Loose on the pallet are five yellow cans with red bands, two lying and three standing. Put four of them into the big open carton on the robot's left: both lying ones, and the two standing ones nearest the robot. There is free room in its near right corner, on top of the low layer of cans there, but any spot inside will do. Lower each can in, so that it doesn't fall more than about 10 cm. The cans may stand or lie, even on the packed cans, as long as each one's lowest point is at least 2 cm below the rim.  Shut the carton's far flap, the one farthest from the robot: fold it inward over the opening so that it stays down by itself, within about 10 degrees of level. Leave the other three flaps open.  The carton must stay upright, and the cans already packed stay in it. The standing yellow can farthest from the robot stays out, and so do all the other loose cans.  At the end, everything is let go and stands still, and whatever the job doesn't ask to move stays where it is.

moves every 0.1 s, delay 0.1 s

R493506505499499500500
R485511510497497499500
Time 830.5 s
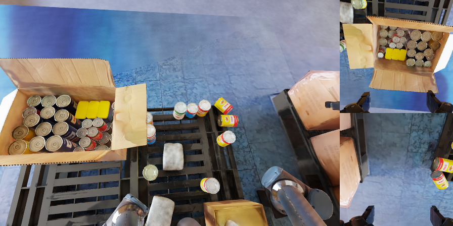C566 R673633327496587549402505482087 L421560284493587548401501484088

R471523520495494498500
R458532528492491497500
R444543537490488496500
R433551544488486495500
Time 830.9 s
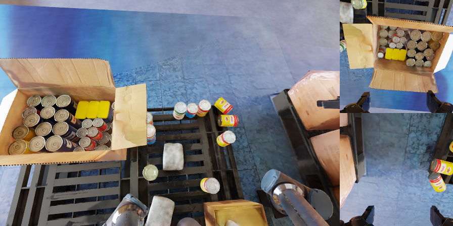C566 R665638331495589545403506477087 L421560284493587548401501484088

R425557548487485495500
R420561551486484494500
R418561552486484494500
R417562553486484494500
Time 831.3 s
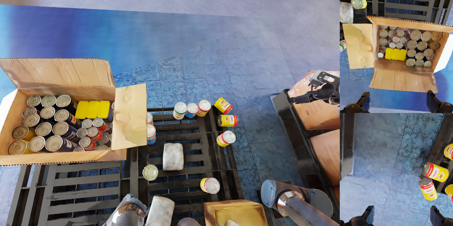C566 R648652343494594533407507464087 L421560284493587548401501484088

R417563553486484494500
R418565552486483494500
R420569551486483494500
R422573549486483494500
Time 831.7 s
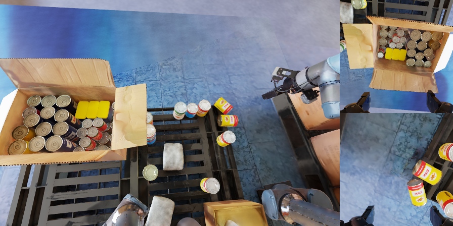C566 R628667355495598521413506450087 L421560284493587548401501484088

R428579546486483495500
R433585543486483495500
R446586534486484495500
R458586527487485495500
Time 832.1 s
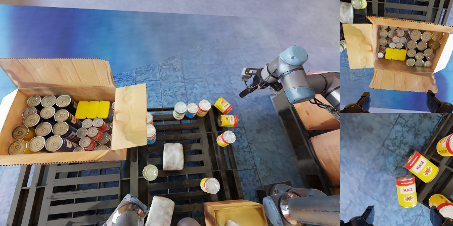C566 R611686366497600508422503438087 L421560284493587548401501484088

R472574517490489496500
R483562511493492497500
R491542506496495498500
R495526503498497499500
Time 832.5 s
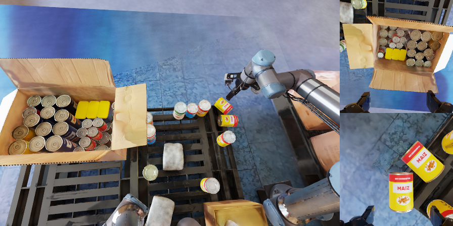C566 R604704369500600500427500431087 L421560284493587548401501484088

R498514502
R499508500
R500505500
R500503500
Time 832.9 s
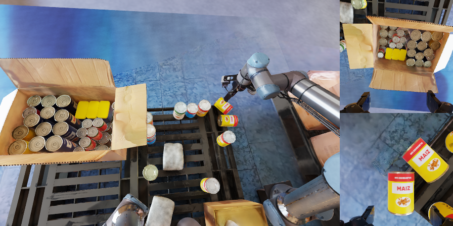C566 R604707370500600500428500430087 L421560284493587548401501484088

hold
hold
hold
hold
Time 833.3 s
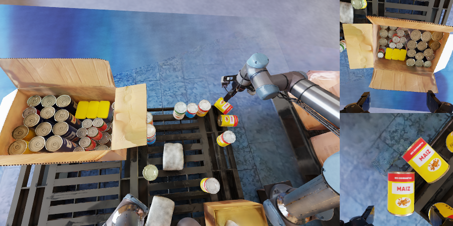C566 R604708370500600499428500430087 L421560284493587548401501484088

hold
R502509497
R504520495
R506536493
R507550491
R506560493
R504565495
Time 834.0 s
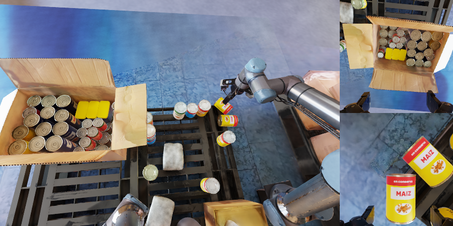C566 R605717368500600499429500430087 L421560284493587548401501484088

R503562497
R502557498
R501548499
R501541499
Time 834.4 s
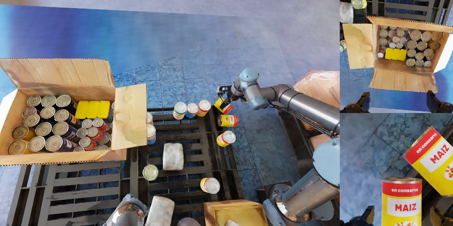C566 R605731367500600499429500430087 L421560284493587548401501484088

R501528500
R501518500
R501510500
R501505500
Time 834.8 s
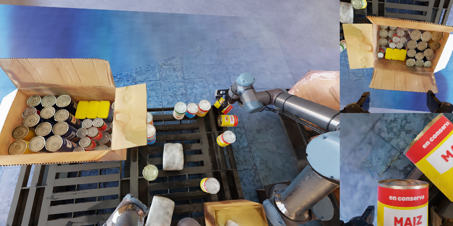C566 R606738367500600499429500430087 L421560284493587548401501484088

R501502500
hold
hold
hold
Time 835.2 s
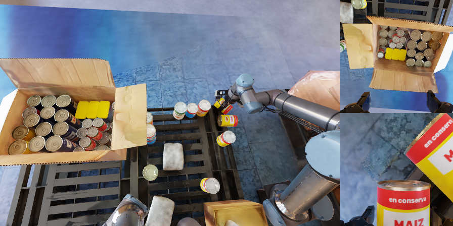C566 R606739367500600499428500430087 L421560284493587548401501484088

hold
R500499500500499500460 L503505503500503498500
R500499500500499500460 L505511506500505496500
R499499500500499500460 L511522512500510492500
R499498500 L516532518500514489500
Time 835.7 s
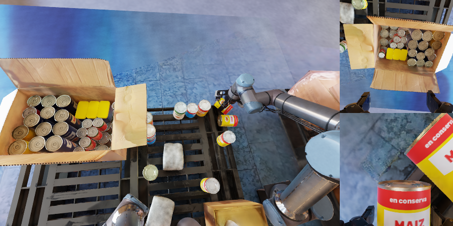C566 R606739367500600499429500430073 L422562285497587548401503487088

R499489501500500500460 L523544524500519485500
R499480501500500500460 L528553529499523483500
R498463501501500501460 L532562534499527480500
R497450501501499502490 L535568538499530478500
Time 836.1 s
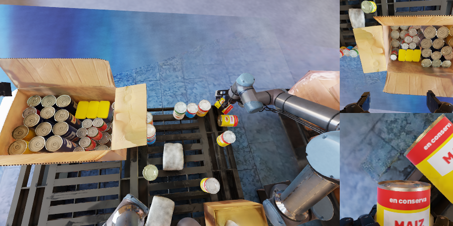C566 R606736367501600499429500430073 L427573292515587547401516503088

R486437497502497504490 L536572540499531476500
R475428493503495507490 L538574541499532475500
R458422487505493509490 L538574541500532475500
R443419482506491511490 L539575541500532475500
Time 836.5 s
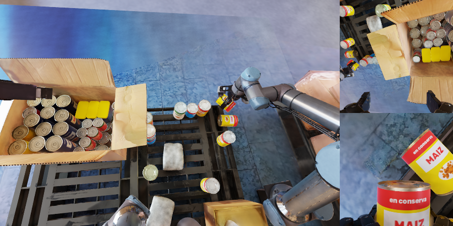C566 R602721366497600500431498428073 L435590302544581539411535528088

R430419478506490513490 L537572539500531476500
R422421475506490513490 L535568537499529477500
R416424472506489514490 L531560532499526480500
R413426471506489514490 L527552528499522482500
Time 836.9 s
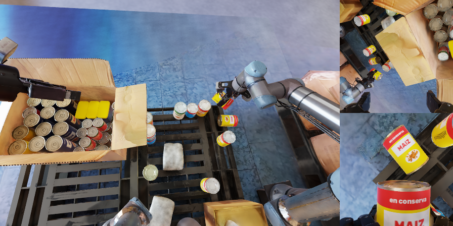C566 R586702360486599504438495422073 L444607311567570524429551549088

R410428470506489514490 L521540521500518486500
R409430469506489514490 L515530516500514489500
R407432468506490514490 L510519510500509493500
R406433468506490514490 L506512506500505496500
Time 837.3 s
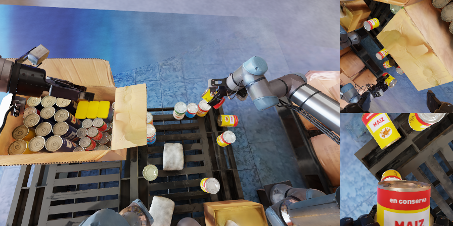C566 R564686352475596507446492416073 L448617316577562514443558558088

R405435467506490514490 L503506503500503498500
R405436467506489514490 L502503502
R404437467506489514490 L501502501
R403439467506489514490
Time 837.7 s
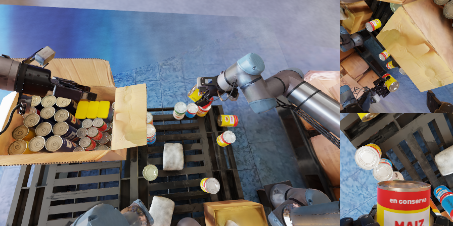C566 R542670344463593509455490411073 L449618317578561512445559560088

R403440467506489514490
R402440467506489514490
R401442466506489514490
R401443466506489514490
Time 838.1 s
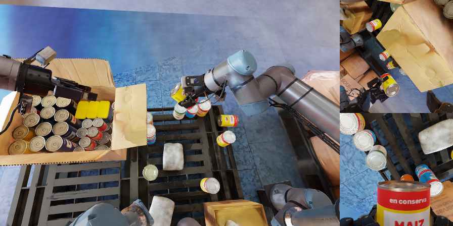C566 R519656336452587509464490407073 L449618317579561512446559560088

R400445465506489514490
R399446465506489514490
R398450464506490514490
R397453464506490514490
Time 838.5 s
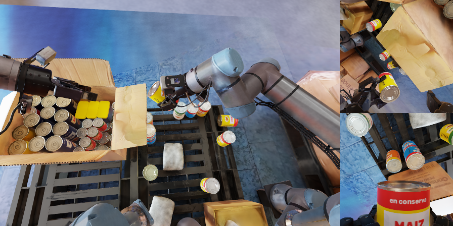C566 R495643328442581508474491404073 L449618317579561512446559560088

R400463465505490513490
R404471466505490512490
R419487471504492511490
R433501475504493509490
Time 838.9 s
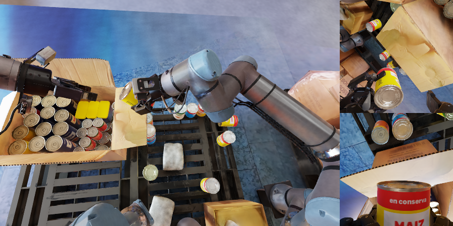C566 R472634319433574506483493402073 L449618317579561512446559560088

R452513482503494507490
R468520488502495506490
R481517493501497504490
R489513496501498503490
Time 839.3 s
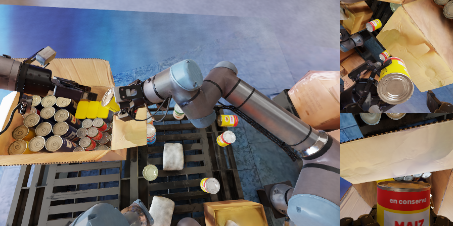C566 R461637315428570505488494401073 L449618317579561512446559560088

R494509498
R497505499
R498503499
R498502499
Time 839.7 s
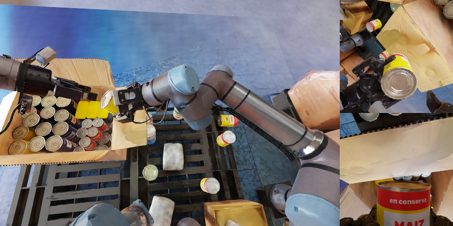C566 R460639314428569505489495401073 L449618317579561512446559560088

R499502499
hold
hold
hold
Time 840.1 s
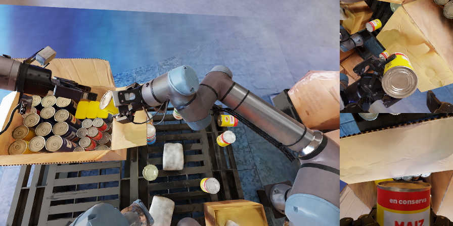C566 R459639314427569504489495401073 L449618317579561512445559560088

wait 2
L505507500
L510514500499501500500
L517522499
L522528498498501500500
L525530497
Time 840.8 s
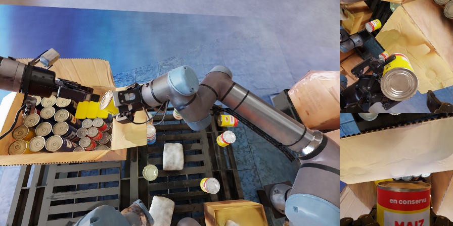C566 R460639314427569504489495401073 L452622317579561511446559560088

L527531496
L525528496
L522525496
L516518497
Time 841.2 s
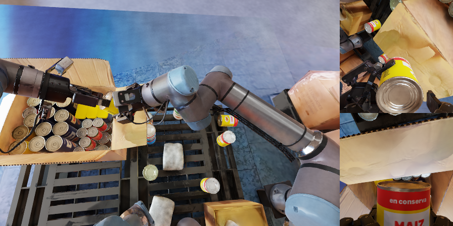C566 R460640314427569504489494401073 L458629316578561510446560559088

L511511498
L506506499
L503503499
L502502500
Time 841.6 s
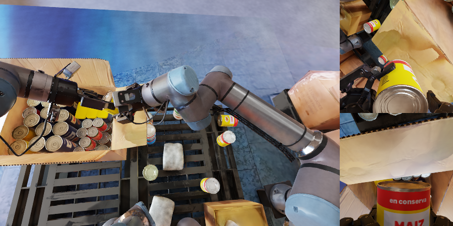C566 R460640314427569504489494401073 L460631316578561510446560559088

hold
hold
hold
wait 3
L499499500500500500460
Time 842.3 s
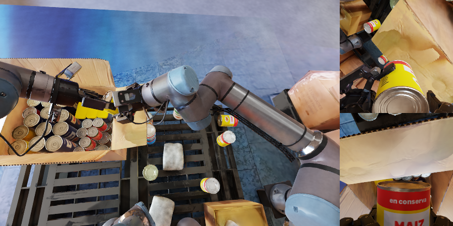C566 R460639314427569504489495401073 L460632316579561510446560559088

L499499500500500500460
L499499500500500500460
hold
L500500499500500500460
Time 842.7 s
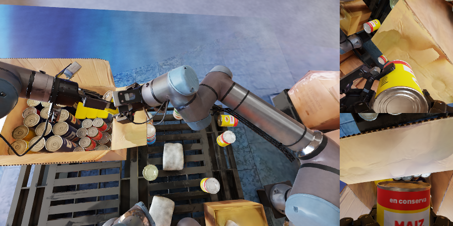C566 R460639314427569504489495401073 L460632316578561511446559559073

L501500499500501500460
L501501499500501500460
R500500501500500500515 L500500499500501500460
R500500501500500500515
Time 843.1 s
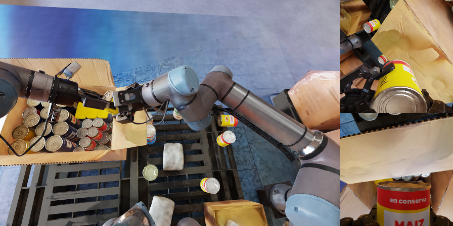C566 R460639314427569504489495401073 L460631316578561510446559560073

R507494500500500500515
R514488500500500500515
R527478499500500499514 L491501503500499503490
R537472497499500497500 L481501507500497506490
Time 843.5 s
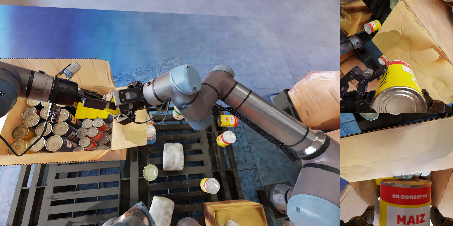C566 R462636314427568505489495401087 L460631316578561510446559560073

R553474499499499494500 L462501513500495512490
R566477501499499492500 L445501519501493518490
R582491505499498489500 L425501525501490524490
R595503509499498486500 L411501529502488529490
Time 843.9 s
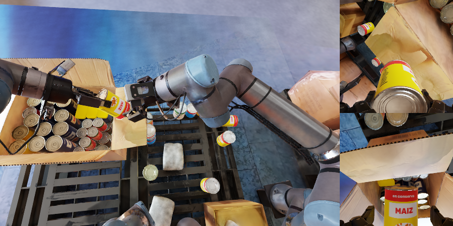C566 R475629315430571504489496401087 L450632319571569513438553557073

R603516512499498485500 L401504532502487533490
R608526514499498484500 L395506534502486535490
R609535516499498483500 L401516532502487533490
R609541517499498483500 L409524529502487532490
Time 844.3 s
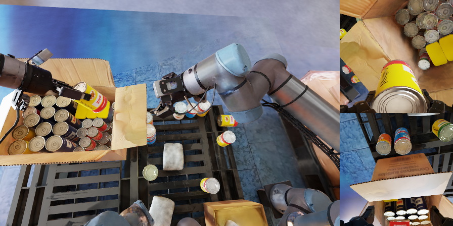C566 R499632319439579503490497401087 L427633326548586520420533550073

R608546518499498483500 L426538524502488529490
R607549518499497483500 L440550519502489528490
R607552518499497483500 L459568513502490523490
R606554519498497483500 L473581508502492520490
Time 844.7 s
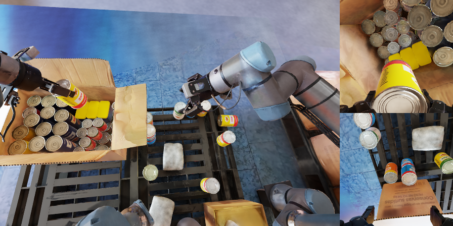C566 R525642324451587503492499400087 L409643331524594524410512542073

R605555519498498483500 L485587504501494514490
R604556519498498483500 L493590502501496509490
R603558519499498483500 L497580500501498505490
R602560519499497483500 L500569500
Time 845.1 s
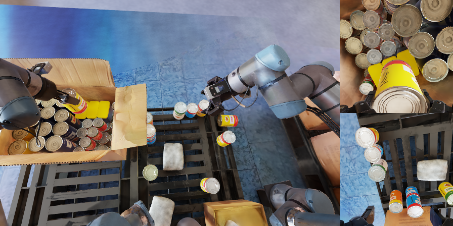C566 R550655330463593502494499400087 L406664332512596525408501538073

R601562518499497483500 L500555499
R600564518499497483500 L500545500
R597567517498498483500 L500531500
R595570517498498483500 L500520500
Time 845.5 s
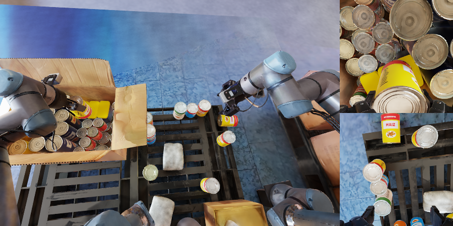C566 R574669335477597501496500400087 L406677332511596526408500538073

R590575517498498483500 L500511500
R586580516499498483500 L500506500
R572582512499498484500 L500503500
R559584509499498486500
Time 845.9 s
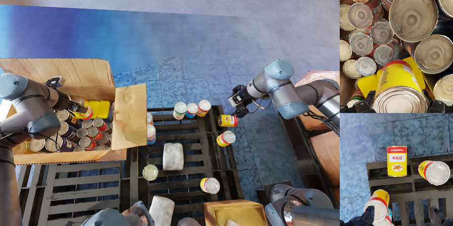C566 R595687340490600501497501400087 L406679332511596526408500538073

R541573505499498489500
R526563502499499492500
R515544500499499495500
R508529499498499497500
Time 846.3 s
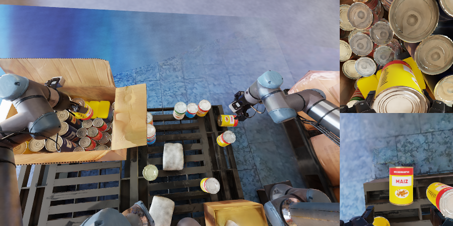C566 R604703342499600501499501400087 L406680332511596526407500538073

R504517498
R502511498
R501507498
R501505498
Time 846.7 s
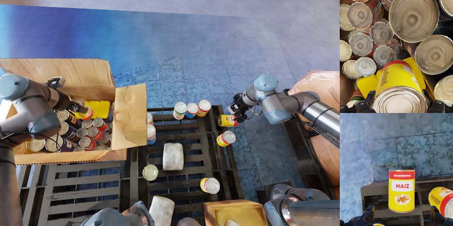C566 R605706342500600500499500400087 L406680332511596526407500538073

R501504498
R501503498
R501502499
hold
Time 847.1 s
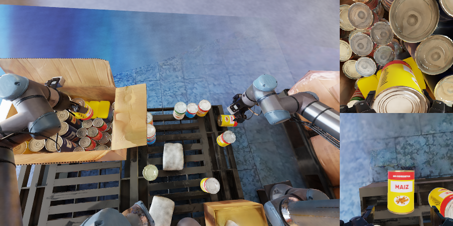C566 R605707342500600500500500400087 L406679332511596526407500538073

hold
hold
hold
R504509500 L500500500500500500515
R508519500 L500499500500500500515
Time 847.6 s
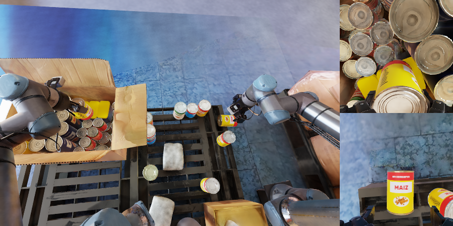C566 R606708342501600499500499400087 L406679332511596526407500538073

R512536500 L500492500500500500515
R514550500501499500500 L500484500500500500515
R511559499 L500469500500500500514
R508564499 L501456499
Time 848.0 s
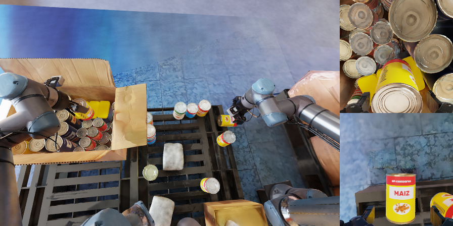C566 R608717342500600500500500400087 L405677332511596526407500538087

R504561499 L501448499
R502557500 L501445499
R501548500 L501452499
R500541500 L501461499
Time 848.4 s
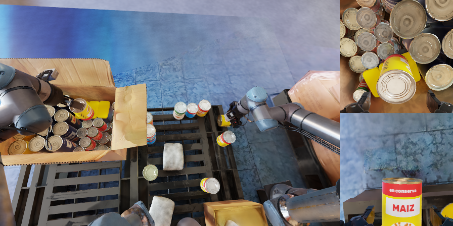C566 R609731342500600500500500400087 L405665332511596526407500538087

R500529500 L501474499
R500519500 L500484500
R500510500 L500492500
R500505500 L500496500
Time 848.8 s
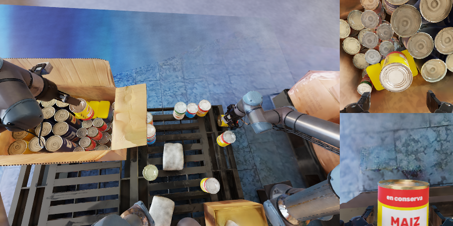C566 R610738342500600500500500400087 L406658332511596526407500538087

R500502501
hold
hold
hold
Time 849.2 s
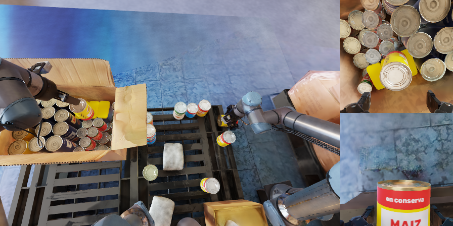C566 R610739342500600500500500400087 L406658332511596526407500538087

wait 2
R500499500500500500460 L506496498500501497500
R500499500500500500460 L512490496501503493500
R500498500500500500460 L525478492502505487500
L536467489503507481500
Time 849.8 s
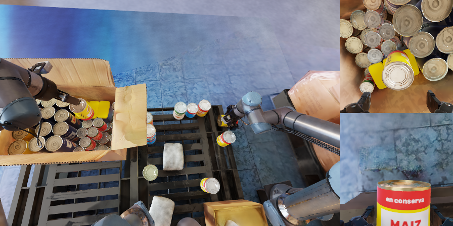C566 R610739342501600500500500400074 L408657332515595526408503539087

R500488500500500500460 L550454485504510475500
R500478501500500500460 L560445481505511470500
R498462500500500501460 L569436478505513466500
R496448500500500502490 L574431477506514463500
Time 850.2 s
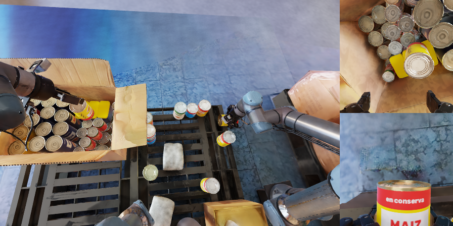C566 R610735342501600500500500400074 L420646328537589527414521547087

R482434498501501506490 L575429476506514462500
R468424495501502509490 L574429477506513463500
R449419492501503512490 L565436479506512466500
R434416489501504514490 L557443482505510470500
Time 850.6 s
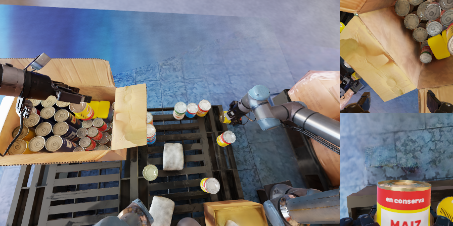C566 R605719341496600500499500400074 L439630323565571525431543558087

R421418487501504516490 L544456487504508476500
R413419485501504517490 L533467490503506481500
R407422484501504517490 L521479494502504488500
R404425483501504517490 L512488497501502493500
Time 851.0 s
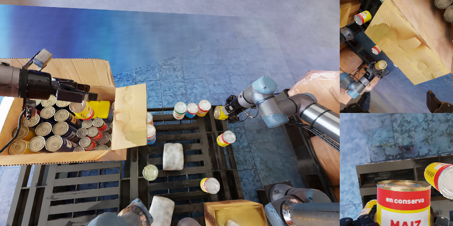C566 R586700338483598501496501400074 L449619319580556522445553564087

R401427483501504517490 L506494499501501496500
R399429483501503517490 L503497500
R398431483501503517490
R396433482500503517490
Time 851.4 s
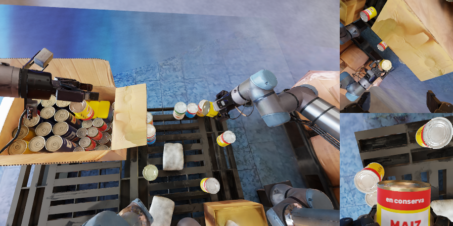C566 R562682334469595503493501400074 L451618319581554522447554565087

R396435482500504517490
R395436482500504517490
R394437482501504517490
R393438482501504517490
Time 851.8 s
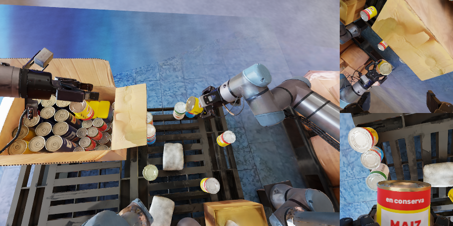C566 R538666329456590505489500401074 L451618319582553522447554565087

R393439482501504517490
R392440482501503517490
R391442482501503517490
R390444481501503517490
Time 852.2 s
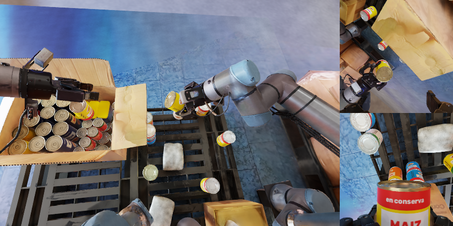C566 R512651325444583507486499401074 L451618319582553522447554565087

R389447481500503517490
R387450481500504517490
R390459481500504516490
R393468481501504516490
